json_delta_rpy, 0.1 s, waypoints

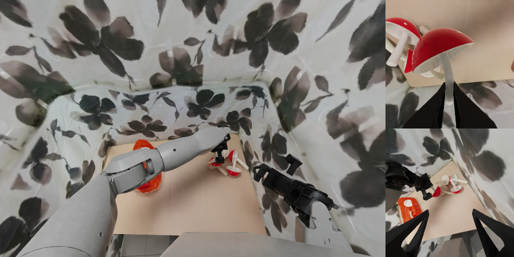R 318 -224 392, 57 8 -82, -39 -85 -36, 89. L 520 -67 176, 6 7 -100, -6 100 7, 15. Base. Head 0 58. Camera 162 59 978, 54 0 -84, 0 -100 0

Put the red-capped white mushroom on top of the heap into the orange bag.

{"right": {"position": {"x": 0.1, "y": -0.5, "z": 0.8}, "rotation": {"roll": -0.1, "pitch": -0.1, "yaw": -0.1}}, "left": {"position": {"x": 1.5, "y": 0.0, "z": 1.6}, "rotation": {"roll": -0.4, "pitch": -0.7, "yaw": 0.1}, "grip": 0.00}, "base": {"forward": -0.5, "left": 0.7, "turn_left": 0.1}}
